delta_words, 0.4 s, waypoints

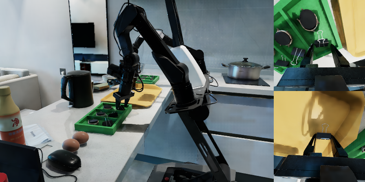R -18 372 1366, 1 100 -1, 11 1 99, 40. L -77 355 933, -21 96 20, 67 -1 74, 49. Camera 389, 0 28 96, 100 0 0

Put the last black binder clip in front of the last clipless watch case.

R right 3 up 29 away 2 tipaway 0 close 10 L right 1 up 31 tipaway 0 close 1
